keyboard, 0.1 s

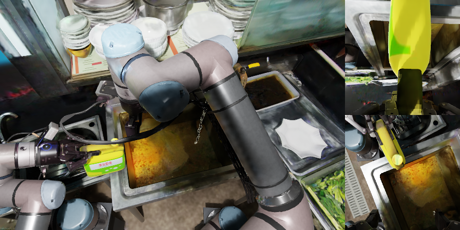R -84 537 317, 0 100 1, 14 -1 99, 88. L -253 658 288, 86 41 30, -33 0 94, 30. Camera 1087, 2 83 55, 100 -3 0

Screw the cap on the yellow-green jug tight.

R> d5 f2 w2 L> w5 l1 x29
